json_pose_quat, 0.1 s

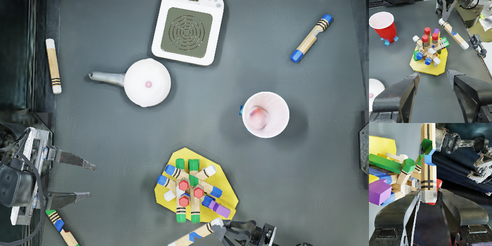R -154 -35 142, 31 92 -25, -16 31 94, 22. L -53 200 258, -16 -83 -53, -98 19 0, 37. Camera 7 -5 863, 7 6 -100, 0 -100 -6
{"right": {"position": [-0.154, -0.035, 0.142], "rotation": [0.177, 0.030, 0.789, 0.587], "gripper": 0.022}, "left": {"position": [-0.053, 0.200, 0.258], "rotation": [0.377, 0.556, -0.673, 0.308], "gripper": 0.037}}

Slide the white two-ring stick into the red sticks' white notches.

{"right": {"position": [-0.152, -0.033, 0.143], "rotation": [0.180, 0.024, 0.780, 0.598], "gripper": 0.000}, "left": {"gripper": 0.038}}
